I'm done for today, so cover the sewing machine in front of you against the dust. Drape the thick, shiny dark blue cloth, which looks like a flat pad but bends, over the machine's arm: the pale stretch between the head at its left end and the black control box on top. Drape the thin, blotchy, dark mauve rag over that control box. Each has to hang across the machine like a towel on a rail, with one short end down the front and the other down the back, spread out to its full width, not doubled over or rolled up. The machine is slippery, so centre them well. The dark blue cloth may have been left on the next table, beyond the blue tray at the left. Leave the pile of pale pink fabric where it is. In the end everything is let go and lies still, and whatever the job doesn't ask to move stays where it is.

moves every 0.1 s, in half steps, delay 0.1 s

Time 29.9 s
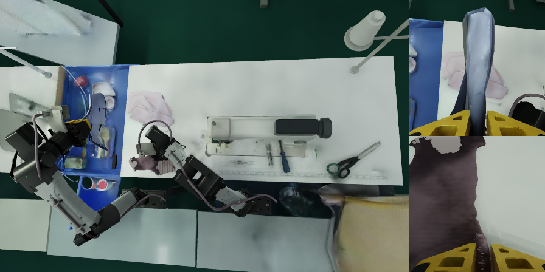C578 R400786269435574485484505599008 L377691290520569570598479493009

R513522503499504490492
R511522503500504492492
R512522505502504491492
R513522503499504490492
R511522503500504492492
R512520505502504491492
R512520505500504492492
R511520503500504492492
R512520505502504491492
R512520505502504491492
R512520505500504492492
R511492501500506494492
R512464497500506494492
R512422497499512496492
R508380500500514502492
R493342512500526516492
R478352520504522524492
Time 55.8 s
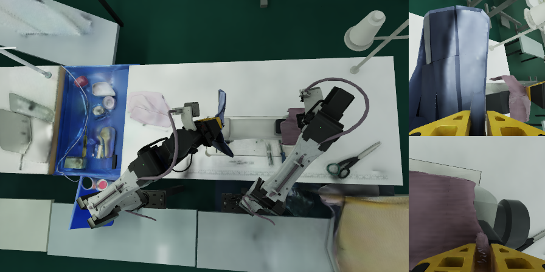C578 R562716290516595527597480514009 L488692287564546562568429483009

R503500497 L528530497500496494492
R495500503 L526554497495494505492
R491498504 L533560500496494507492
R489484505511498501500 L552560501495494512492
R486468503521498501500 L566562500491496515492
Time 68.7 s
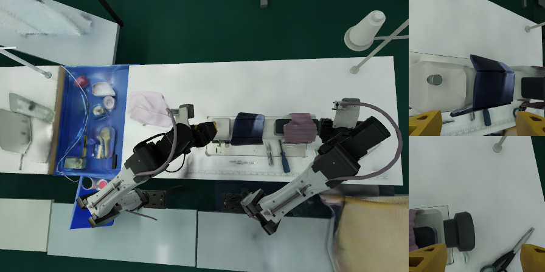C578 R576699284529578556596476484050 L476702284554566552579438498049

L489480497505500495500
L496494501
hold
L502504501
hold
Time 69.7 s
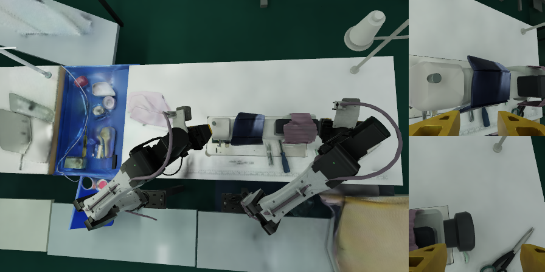C578 R576699284529578556596476484050 L477701282553566553580440495024

L564540492522490538500
L559538497526488539500
L552538503525488535500
L543534508523488527500
L535528508520488522500
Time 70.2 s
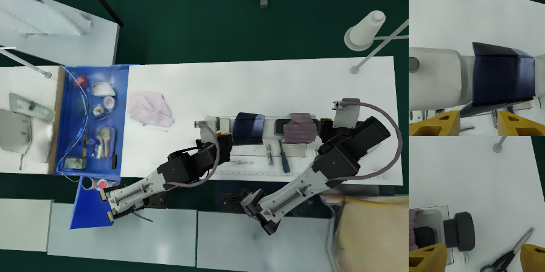C578 R576699284529578556596476484050 L490713278535572559592463490024

L524514506517490516500
L522510505515492511500
L520510505512492507500
L521512503512494507500
L521512501510494506500
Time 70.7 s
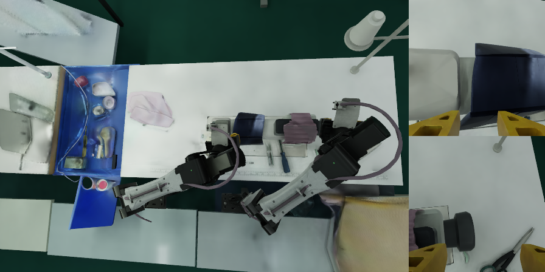C578 R576699284529578556596476484050 L494719279526571565596474490024

L521510501509494504500
L521506501509494504500
L521506501509494504500
L521506501509496504500
L516504500507496502500
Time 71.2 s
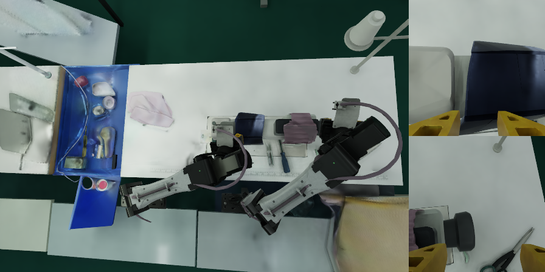C578 R576699284529578556596476484050 L497723279522571567597479490024

L512498499506496500500
L512494499506496499500
L510494499506496499500
L512494499506496499500
L512494499506496499500
L508496498
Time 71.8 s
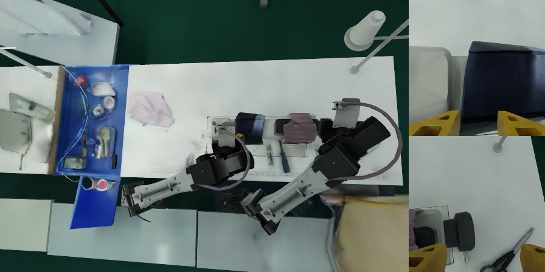C578 R576699284529578556596476484050 L498722279522570568597479491024

hold
hold
hold
hold
hold
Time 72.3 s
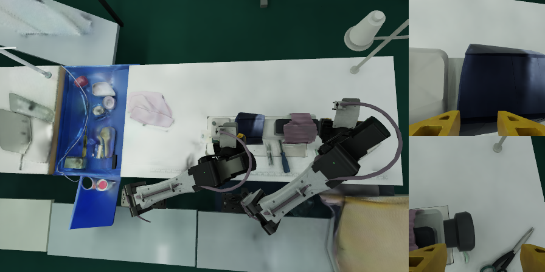C578 R576699284529578556596476484050 L498722279521569570597479492024

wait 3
L497514521492498508494
L494524541487496516494
L498530550486496516500
L496524540488498509500
L498524525491500504500
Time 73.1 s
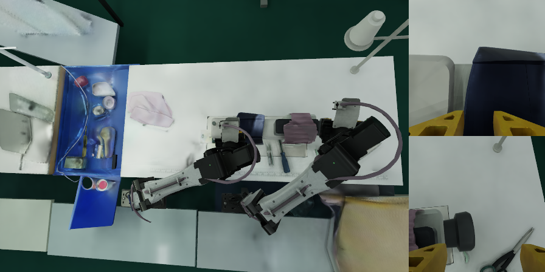C578 R576699284529578556596476484050 L498726285512574566599488496018

L498522515493502504500
L498526517491502506500
L497528519491500506500
L496524517493500506500
L497522511495502503500
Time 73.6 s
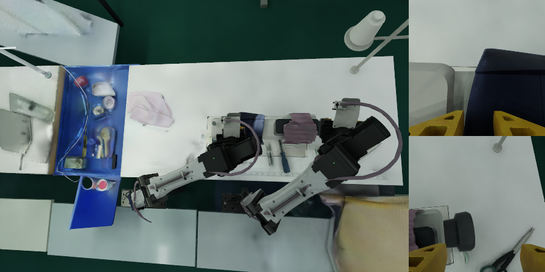C578 R576699284529578556596476484050 L498729287510576565599490497018

L496526509495502503500
L496532509495502503500
L494538508495502503500
L491536506493502506500
L486532503491502506500
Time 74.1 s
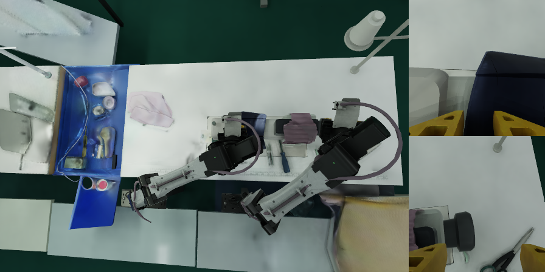C578 R576699284529578556596476484050 L499730288511574566599488497018

L486530503491502506500
L486530503491502506500
L486530503492502508481
L486530503492502508481
L490532502492502508491
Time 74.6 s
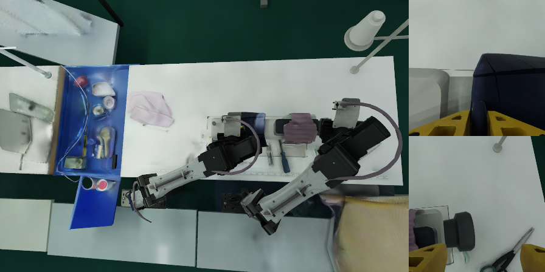C578 R576699284529578556596476484050 L499730288512574566599488496009

L490528502491500506491
L490526502491500506491
L491524504493500506491
L493524504493498506491
L490524502493498506491
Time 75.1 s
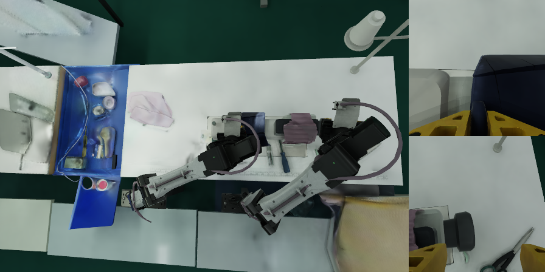C578 R576699284529578556596476484050 L499730288512575566599488495009

L493524504493498506491
L493524504493498506491
L493524504493498506492
L493524504493498506491
L493524504493498506492
L493524504493498506492
L493524504493498506492
L493524504493498506492
L493524504493498506492
L493524504493498506492
L493524504493498506492
L494518508489500499492
L496512509483502492492
L498508515477506483492
L502504516474508478492
L504506516469506475492
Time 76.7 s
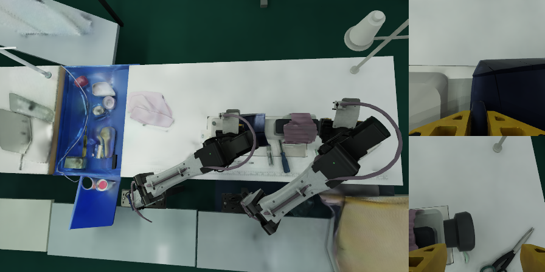C578 R576699284529578556596476484050 L499730289518578560598482494009

L505508513464506474492
L509508510463504474492
L511506510463502474492
L514506505472500478492
L516508506474500480492
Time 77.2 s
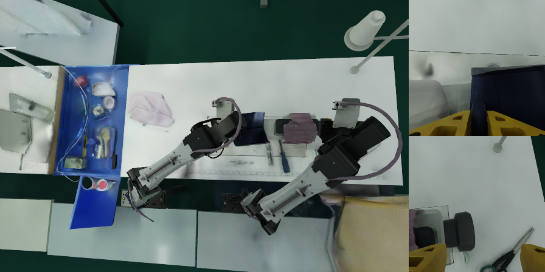C578 R576699284529578556596476484050 L498730293532585542594466498009

L515510509472498480492
L515510511472498480492
L514510507480498486492
L513510501488498493492
L510508499493498498492
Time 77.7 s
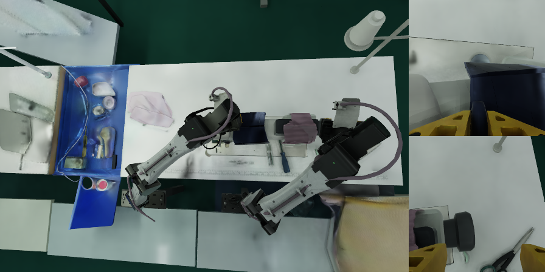C578 R576699284529578556596476484050 L499731295542586530589455504009

L510508499
L508508500
L508508500
L506508500
L506508499
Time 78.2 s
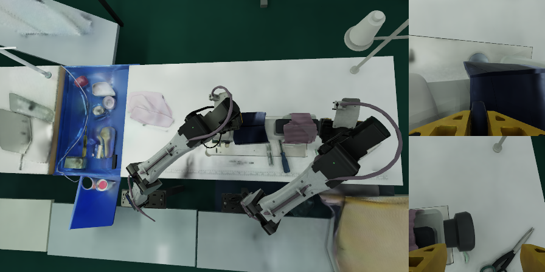C578 R576699284529578556596476484050 L500731295542586529589454505009

L504508499
L503506497
L501506498
L501506498
L500506498
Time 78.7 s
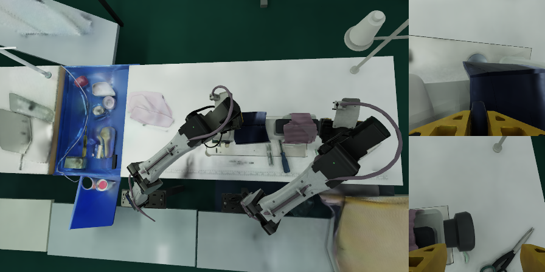C578 R576699284529578556596476484050 L500731295542586529589454506009

L500506498
L500506500
L500506500
L498506500
L500506500
L500506498
L500506498500500502514
L500506500500500502507
L498506499
L494510500
L496508499
L496508499
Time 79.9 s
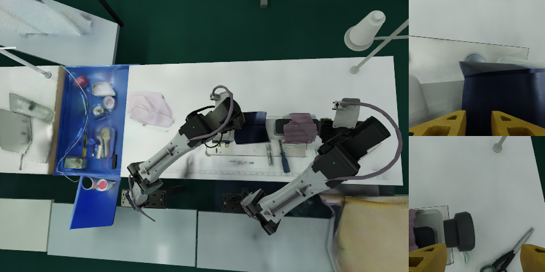C578 R576699284529578556596476484050 L501730295543585529588453506015

L496508499
L496508499
L496508499
L491498498
L489488497
L486476495
L484464496
L484450496508502498535
L484438496516502496535
L473428490520500497517
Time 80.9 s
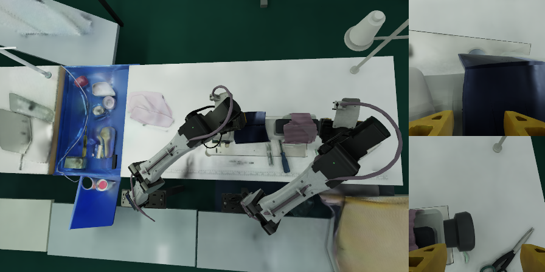C578 R576699284529578556596476484050 L501728293543586528589454505048

L458418490525498500500
L444392483532498498500
L435368479541496492500
L452368483538498486500
L432352478539494474500
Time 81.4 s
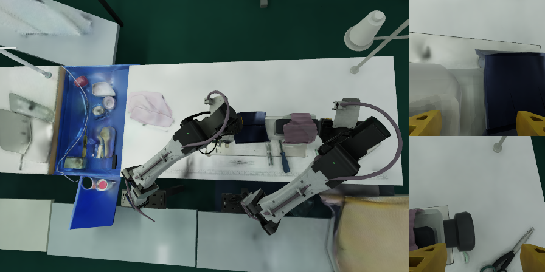C578 R576699284529578556596476484050 L493724290537586535592460502049

L418348478538490463500
L429368479531492467500
L438374483528492470500
L450398490522492474500
L452416491519492477500
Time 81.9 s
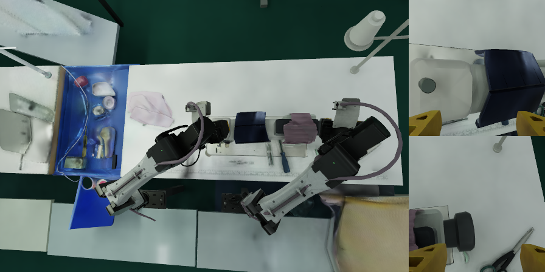C578 R576699284529578556596476484050 L484713286544578545587451499049

L453412493520492474500
L455406495520492474500
L458404496520492474500
L462408497519492477500
L462412495519492477500
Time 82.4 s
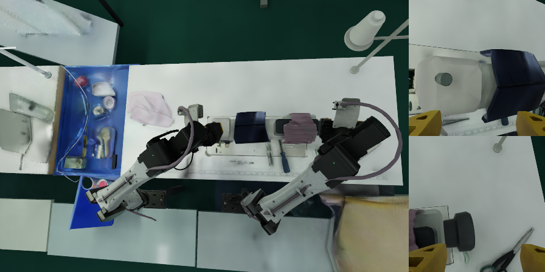C578 R576699284529578556596476484050 L479711285546575548586448499049

L462412495519492477500
L464412497519494477500
L471412499519494477500
L475418498517494479500
L477420498516496482500
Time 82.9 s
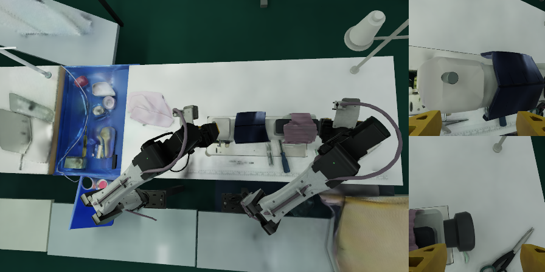C578 R576699284529578556596476484050 L477710284547573550584446500049

L477420498516496482500
L477420500516496482500
L479426499516496482500
L485440498513498486500
L493464498506498492500
